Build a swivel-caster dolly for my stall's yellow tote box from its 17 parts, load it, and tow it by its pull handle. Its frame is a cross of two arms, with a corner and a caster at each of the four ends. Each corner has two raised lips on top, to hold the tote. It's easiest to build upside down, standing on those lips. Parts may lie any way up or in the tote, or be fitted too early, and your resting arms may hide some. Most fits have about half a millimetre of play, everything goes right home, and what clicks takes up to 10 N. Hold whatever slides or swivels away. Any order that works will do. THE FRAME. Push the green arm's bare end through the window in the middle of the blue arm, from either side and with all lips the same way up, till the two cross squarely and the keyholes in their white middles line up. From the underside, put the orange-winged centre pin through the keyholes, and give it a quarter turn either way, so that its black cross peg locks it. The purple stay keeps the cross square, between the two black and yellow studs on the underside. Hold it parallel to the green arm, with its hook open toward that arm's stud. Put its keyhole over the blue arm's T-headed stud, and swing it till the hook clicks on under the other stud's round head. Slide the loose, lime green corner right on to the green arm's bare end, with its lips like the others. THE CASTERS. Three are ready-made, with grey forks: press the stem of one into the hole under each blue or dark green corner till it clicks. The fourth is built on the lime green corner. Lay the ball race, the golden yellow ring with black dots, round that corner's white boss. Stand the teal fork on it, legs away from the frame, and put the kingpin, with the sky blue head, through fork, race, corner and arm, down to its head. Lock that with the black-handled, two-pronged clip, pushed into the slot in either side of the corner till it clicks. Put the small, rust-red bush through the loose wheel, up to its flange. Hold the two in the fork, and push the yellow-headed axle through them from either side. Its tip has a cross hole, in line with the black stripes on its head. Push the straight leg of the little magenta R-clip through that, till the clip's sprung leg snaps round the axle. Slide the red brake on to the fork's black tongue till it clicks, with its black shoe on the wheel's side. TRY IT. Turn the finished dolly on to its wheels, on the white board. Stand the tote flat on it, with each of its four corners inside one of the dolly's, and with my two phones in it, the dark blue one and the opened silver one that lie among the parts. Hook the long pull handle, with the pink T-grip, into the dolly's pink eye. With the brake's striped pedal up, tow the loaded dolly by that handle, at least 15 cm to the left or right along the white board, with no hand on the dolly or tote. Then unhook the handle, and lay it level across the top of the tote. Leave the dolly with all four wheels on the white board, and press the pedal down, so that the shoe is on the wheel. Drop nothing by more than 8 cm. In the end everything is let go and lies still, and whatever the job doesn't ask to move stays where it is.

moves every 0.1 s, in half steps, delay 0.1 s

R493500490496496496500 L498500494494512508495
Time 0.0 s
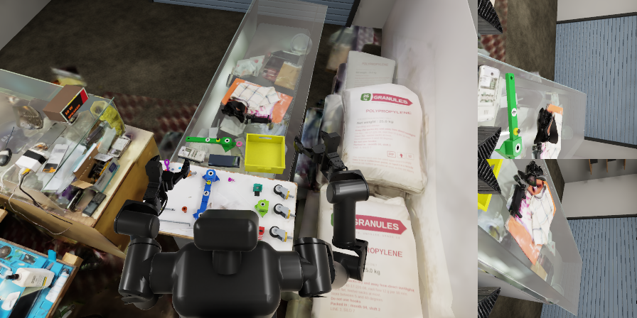C557 R578739442474526593596500527105e597755309 L441741412513525596599499486105e424769293

R487500481492490492500 L497498486487522517500
R482496473491486487494 L485488487489524521492
R482496469489486485494 L487486487491526521494e399458544
R478494467489484485491 L485492487489524521492e378438533
R476494465487482483494 L481494487487522521494
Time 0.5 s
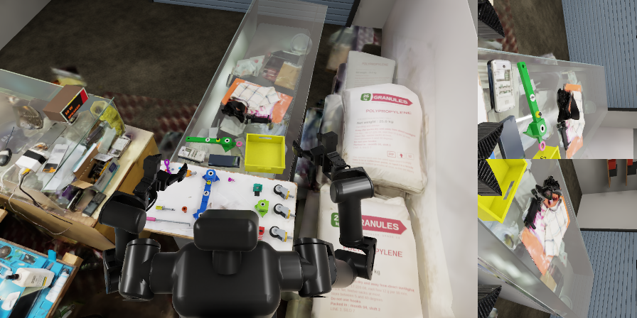C557 R574740436468536588593494536101e603750309 L442741407530539587593510464098e408763301

R472496460485480481492 L477492489487522521492
R470494458485480481495 L483492489487524521495
R471494454483478479492 L487496487487524521493
R469494452483478479494 L491498485487526521495e408388497
R469494452483478477491 L491498485487526521492e411372489
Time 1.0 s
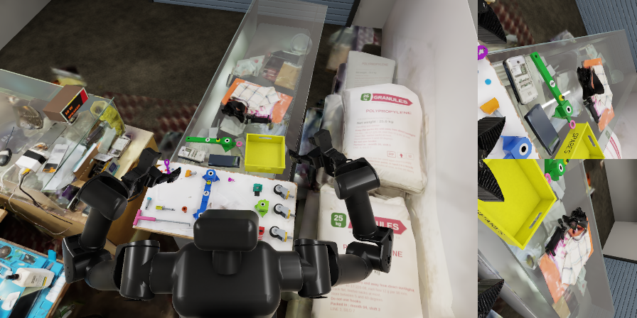C557 R566740423460557572582486556089e613735314 L439740402541557571576521439087e382739305

R467496450481476477493e545408517 L485500485485524523494
R469494450481474477490e543398517 L491500483485526521492
R479496455483478475493 L489498487487526521494e460378496
R471498450481476477490 L489500485487526521492e474390500
R465496448481474477493e508420535 L487500485485524523494
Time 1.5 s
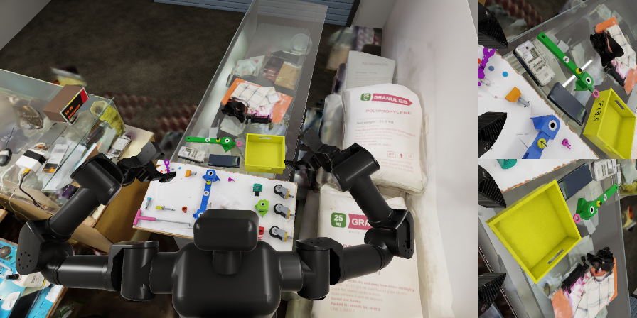C557 R557740409459576550563484576077e620715320 L437740398544574552554524420077e368712305

R471494452483476475491e500424536 L491498485487524521492
R471494450481476477493 L495492488489526519495
R471494452483476477491 L495494486487528519492
R471494454485476477493 L497496486487526519494
R473494454485478479492 L495498486487526521492
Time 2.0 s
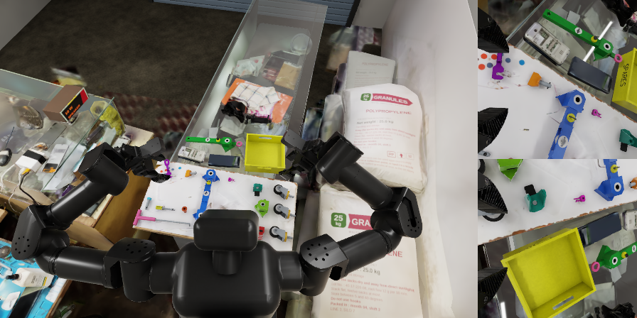C557 R550740397466589530544487589066e619699328 L435740393539586533531521407068e368704311

R474494458485480479494 L495498486487526521495
R478496463485480479492 L495498486487526519492
R482496469487484483495 L495496488487524517494
R487498479493490490500 L496498494491514512500
R491496483494492492495 L498498494493514510495
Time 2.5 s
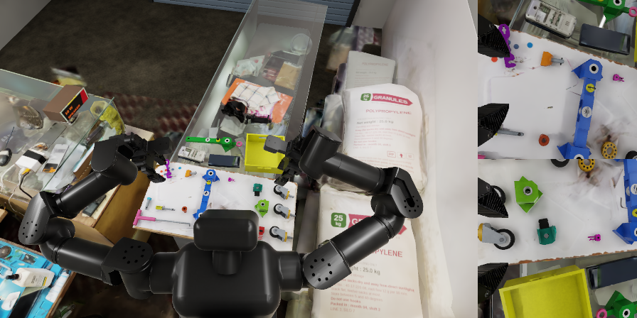C557 R544739386478597511526494597056e613683335 L433739389528595513506512401058e371701319

R491498481494492492500 L496498492493516512500
R491498485494492492500 L496498494493514510500
R493500486494494494500e488464503 L496500494494510508500e502476506
R493500490496494494500e488462499 L496498496493510510495e502472506
R496496494496494494500 L492496494493512512495
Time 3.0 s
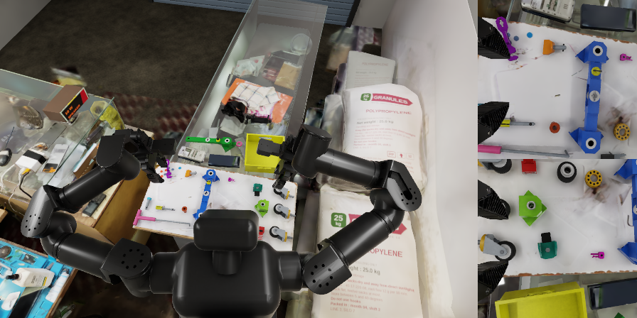C557 R542739382483598505520498598052e610677337 L432739387521598504493506400054e372699322

R493498490496494494500 L496498494493514510500
R494500492496496494500 L496498494493514510500
R496500494e492478498 L498498498498508506500e502484504
Re498482494 Le498484498
R502496502
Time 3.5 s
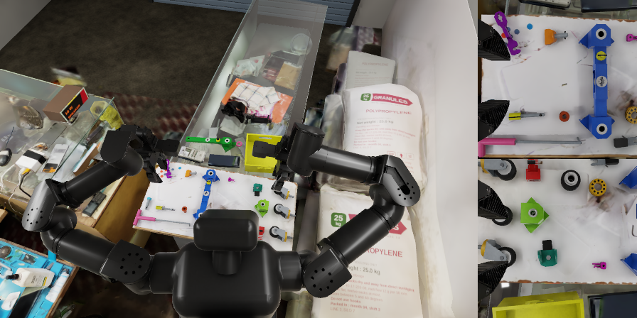C557 R541739380487599502516500599052e608672338 L432738386514599498484501401050e373696324

hold
hold
hold
L492508496502514500500
L486516493506530502500
L485520491508534502495
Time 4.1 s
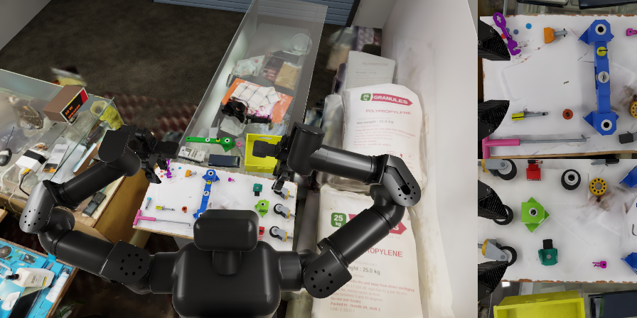C557 R541739380487599502516500599052e608671338 L430740385513599499472503404050e372695321

L487520491506534500495
L485520489506534502500
L483518491506532502500
L484518493506532502500
L484520493506534504500
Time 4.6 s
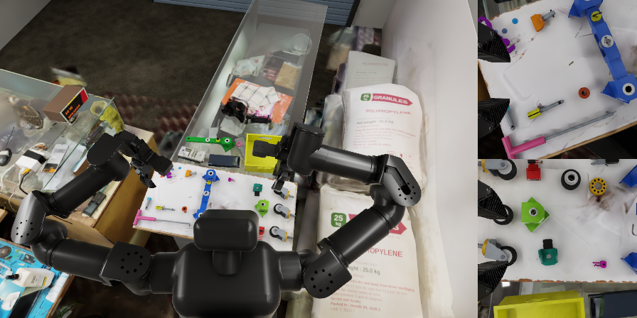C557 R541739380487599502516500599052e608671338 L427744383512599502443508418046e369697314

L483522491506534504494
L483522491506534502494
L482522493506534504492
L482522493504532504495
L482522493504532504494
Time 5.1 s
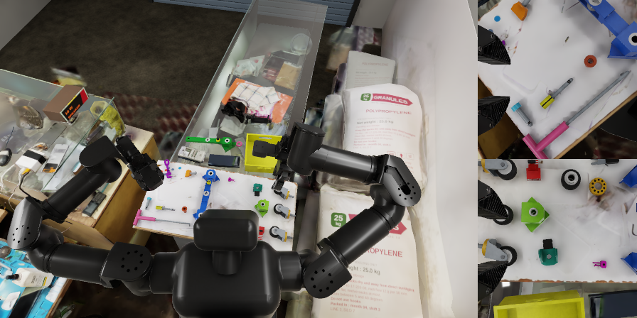C557 R541739380487599502516500599052e608671338 L423750380509600504419510442038e368697311

L482520493506534504500
L483520491506534504500
L482522493504534506500
L482522493504534506500
L484520493504534504500
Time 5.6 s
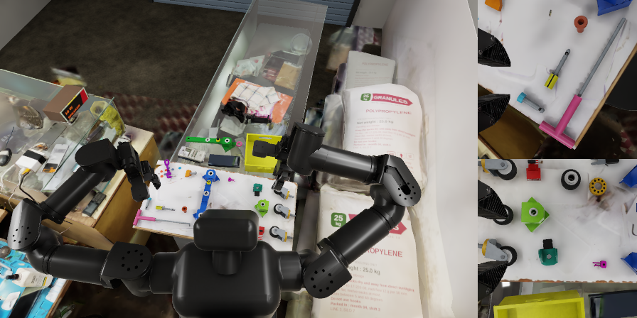C557 R541739380487599502516500599052e608671338 L419755378506600506404508472035e368698310

L484520493504534504500
L484522493504534506500
L486520493504530506500
L490516493502526504500
L490514495502522504500
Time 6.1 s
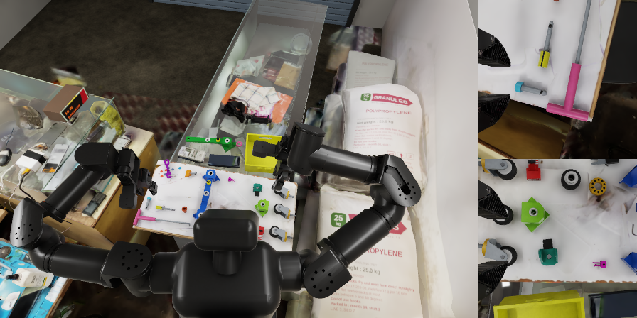C557 R541739380487599502516500599052e608671338 L415759376504600508400504501035e368699311

L490512497502520504500e502492506
L492512496502520504500e502492506
L490510497504520504500
L492508498502514502500
L496504500
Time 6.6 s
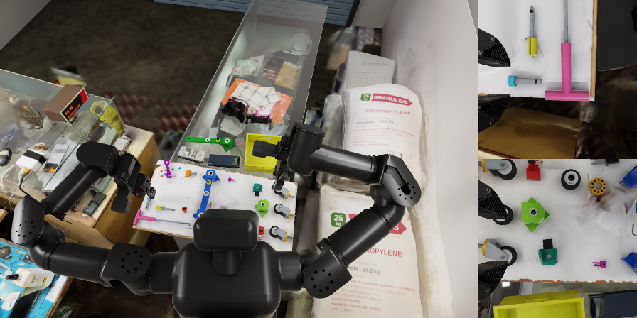C557 R541739380487599502516500599052e608671338 L413762375503600509402501518035e368698313

hold
hold
hold
L500514504
L502526504
L502528502498500502500
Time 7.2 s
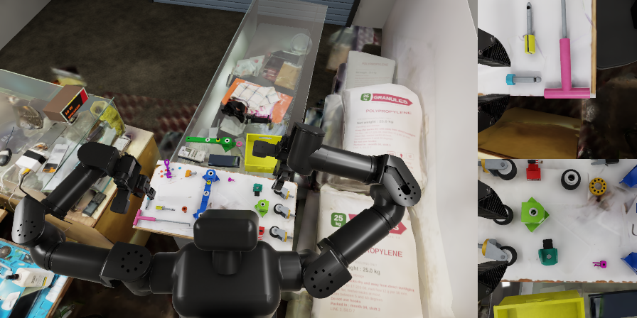C557 R541739380487599502516500599052e608671338 L413765376503600509402501519035e369699313

L502522502
L502518502
L500516502
L500516502
L500516500
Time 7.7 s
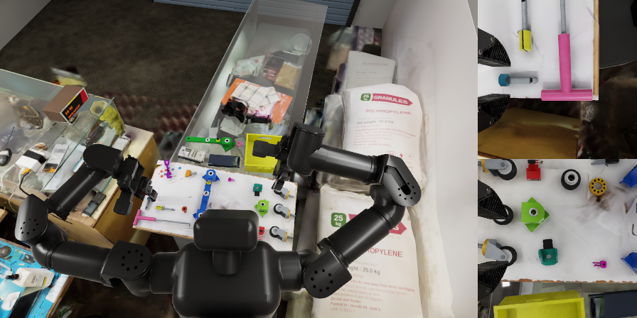C557 R541739380487599502516500599052e608671338 L413769376502600509402500519035e369700314

L500510500
L502506502
L502506502
L500504502500500500465
L500502500500500500465
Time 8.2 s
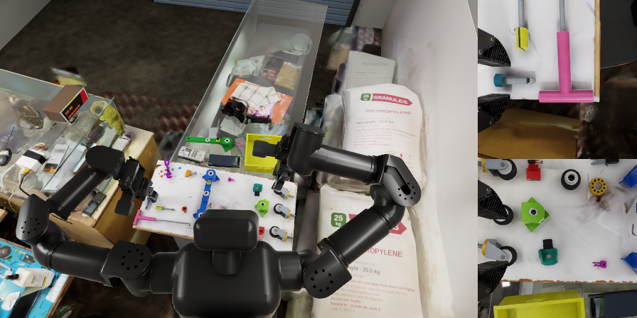C557 R541739380487599502516500599052e608671338 L413771376502600509402500519030e369700314

L500500500500500500475
L500500500500500500484
L500500500500500500484
L500500500500500500484
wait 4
R484506525502500508500 L500488500
R467512550503500516500 L500478500
R464516560503500518500 L500472502
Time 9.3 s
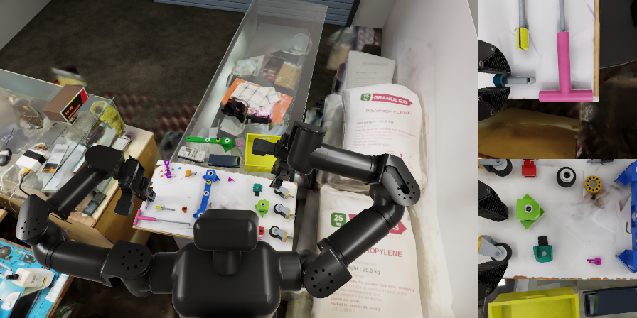C557 R537740385481598503516500599052e607672339 L414769376502600508402500519016e369700314

R476512541501500512500 L500480502
R476514541501502512500 L504474506
R467516552503502516500e493510512 L507462510500498500490
R464516560503502518500e491514513 L509454515500496500490
R480512539499502512500 L505468510
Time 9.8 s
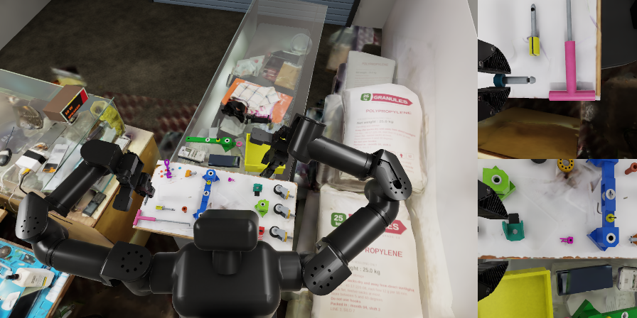C557 R529742397468595506516499599052e606676342 L414762378502600508402500518016e370699316

R478516541501500512500 L517480525500494500490
R467518552503500516500 L530486542500490500490
R465522556501502518500 L535484548500490498490
R478516539501502512500 L522488531500492498490
R478516541501500512504 L524496533500492500490
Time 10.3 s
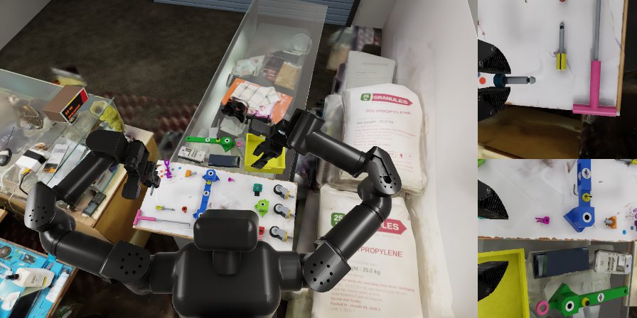C557 R521747409455589507517500599052e603682347 L421756386502600509401501511016e374698325

R467518554503500516500 L531500544500490500490
R466524558501502516500 L539500550500488500490e529486546
R478518539501502512500 L522500535500490500490e520482531
R476518539501500512500e485534515 L520502535500492502490
R469522550503500516500 L527508546500490502490
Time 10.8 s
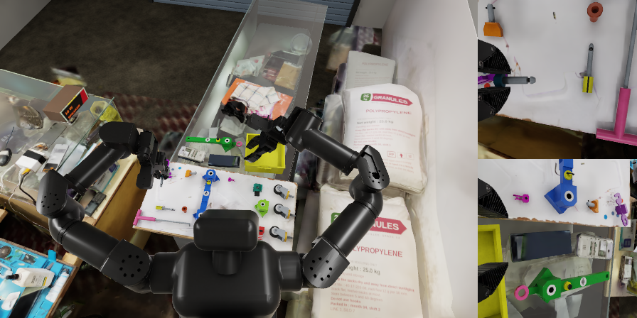C557 R513750422444582510516499599055e599688351 L428757397501600509400501502016e379696334

R463528554501502518500 L535510550500490500490
R478522539501502512500 L522508533500492500490
R478520539501500512500 L518514529500492500490
R471522552503500514500 L524522535500490500490
R467530554501502516500 L528526536498490500490e530496532
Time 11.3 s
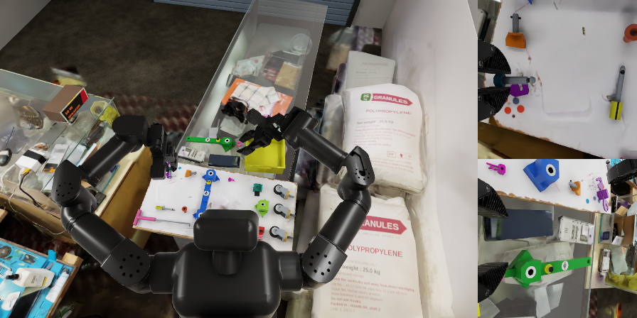C557 R506755433434574511516499599055e594696355 L435759406501600510400501496016e385696341

R478524537499502512500 L519520525498494500490e523492521
R484520531500500508500 L503516516
R482514531502500508500 L501520510
R482516527502502508500 L502522504
R489514521502500508500 L502520502500498502490
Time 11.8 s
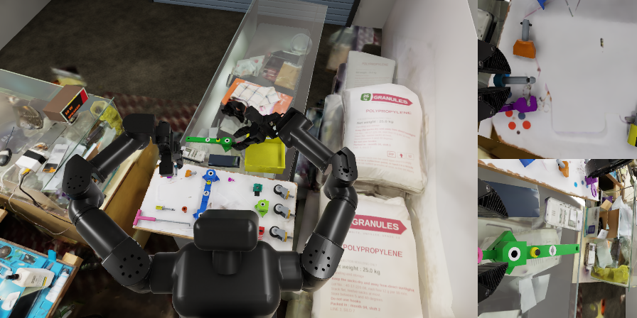C557 R499760443427567513517500599055e585702360 L438764411501600509400501492016e389697345

R491512517500500506500 L502514504
R493510516 L504512502
R491506512500500504500 L502512502
R491504512e488520501 L500510502
R495508510500500504500 L500510502
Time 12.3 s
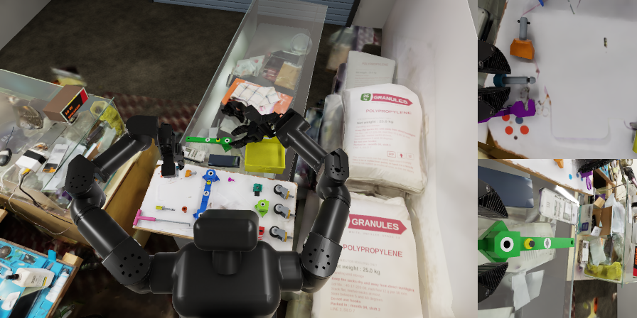C557 R497762447424564513517500599055e580705361 L439767412500600509400501492016e390698346

R491506510500500506500 L500510502500498500490
R496506508 L500508500
R498504504 L498504500
hold
hold
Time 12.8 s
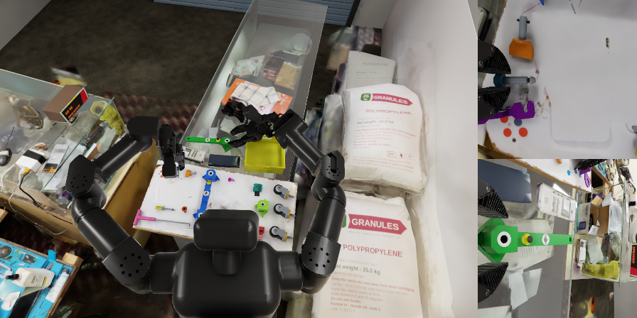C557 R496763449423562513517501599055e577708362 L439768412500600509400501491016e390699346

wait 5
L500506500502500500490
L500512500504500500490
L500514498
L500510498502500500490
L500508500
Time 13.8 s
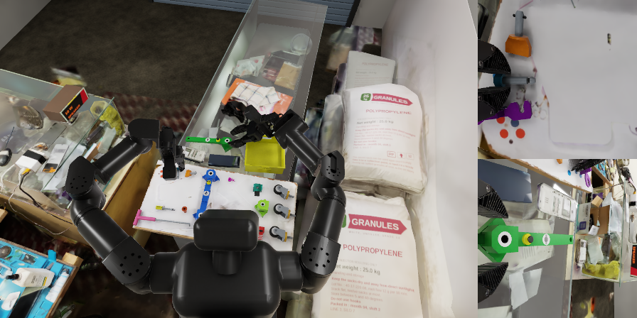C557 R496763449423562513517501599055e577708362 L439771412499599511400500491016e390699345

L502508498
L502506498
L500500500
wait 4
L500500500500500500514
L500500500500500500512
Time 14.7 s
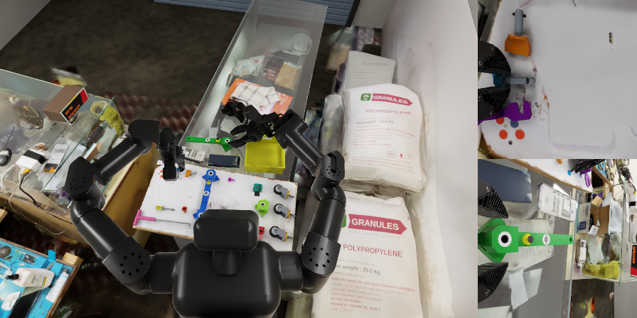C557 R496763449423562513517501599055e577708362 L439771412500599512400501491017e389700345

L500500500500500500510
hold
hold
hold
hold
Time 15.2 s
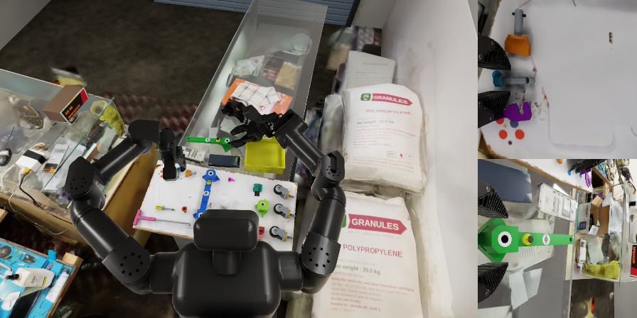C557 R496763449423562513517501599055e577709362 L439772412500599512400501491027e389700345

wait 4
R486512501 L500492498
R474524500 L500484498
R474524498 L502484498
R484518501 L502478498
R490512503 L502474498
R490512503 L502476500
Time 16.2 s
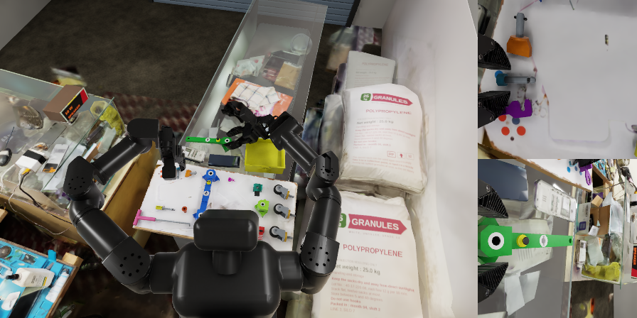C557 R491767449422562513517501599055e573710363 L439768412499599511400500491027e389699345

R492510502 L502480498
R494508500 L502484498
R498508502 L502484500
R498508502 L500484500
R498508500 L500484500
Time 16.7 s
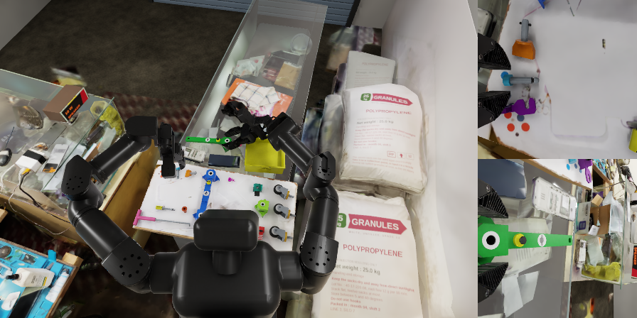C557 R489768450423562513517501599055e571711363 L439764411499599511400500491027e389697345

R498506500 L502488500
R500504500500500500460 L502492500
R500502500500500500460 L502496500
R500502500500500500460 L502496500
R502502500500500500461
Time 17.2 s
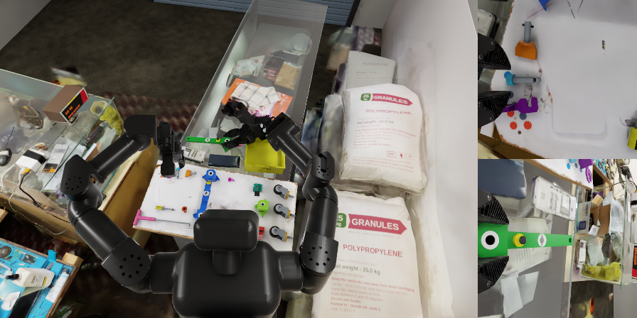C557 R489769450422562513517500599040e571711363 L439763411499599511400500491027e389696344

R502502500500500500461
R500502500500500500461
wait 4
R503472490500498496490 L506496494502502500500
R503444482500494494490 L513492491502506498500
R501444490502494496490 L510492495
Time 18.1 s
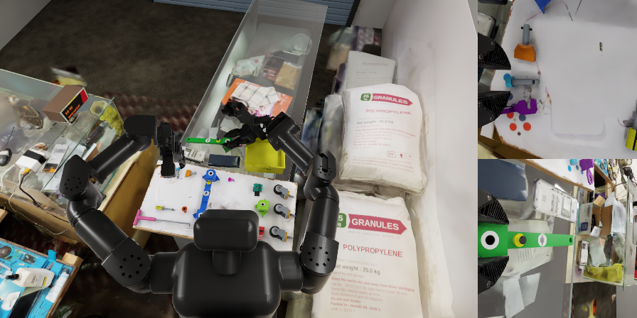C557 R490765447424564511515501599040e573709363 L440761410500599512400501493027e388696344

R499446478506488494490 L519488491502506498500
R505446456505482488490 L529482484504510496500
R505438454507480486490 L531478484504512494500
R505438454507478486490 L539474480504516494500
R507442450505476486490 L548470473506520494500
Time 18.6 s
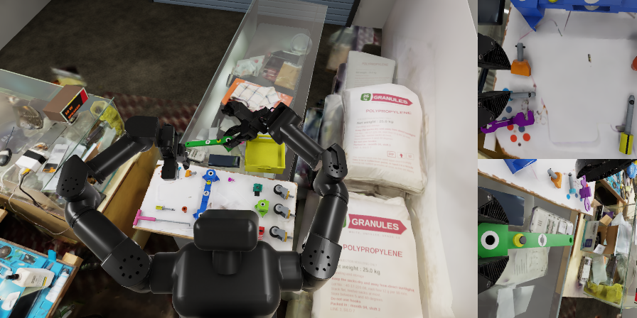C557 R491753438430571502500497600040e578699363 L447757406505599515400504502027e387695343

R506446458505478488490 L546470473506518494500
R505450458505478488490 L546468473506518492506
R507454456505478488490 L552466471508520492506
R507454454505478488490e510476495 L556464469508522494500
R507458456505478490490e508482494 L556464469510522495500
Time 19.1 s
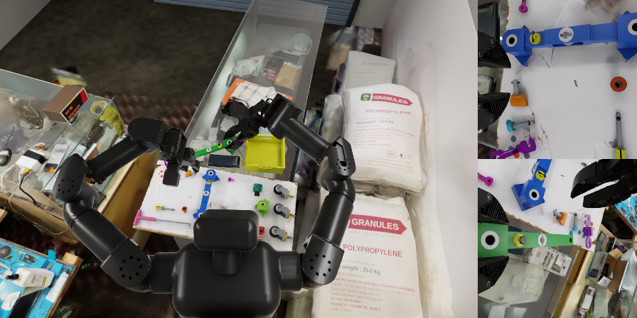C557 R493744427439579492481496598040e581691362 L459749399513597519402509519032e387693343

R503458454502476494490 L556464467510522493500
R505462456502476492490 L554464469510520495500
R504474474502486494490 L535476480506514496500
R502478472502484496490 L537476480508514496500
R506478458500478494490 L548470473510518495500
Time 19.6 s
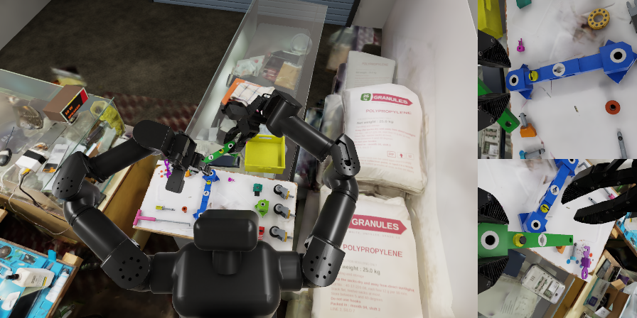C557 R495737415447583481462498592040e582687361 L472741392521595524408512537033e389690344

R507476452500476494490 L558464469512520495500
R507478450500474494490 L556464471512520495500
R507482446498470492490 L556464469512520495500
R507486454498476494490 L543470477510516497500
R505490454498476496490 L539474480510514497500e517500515
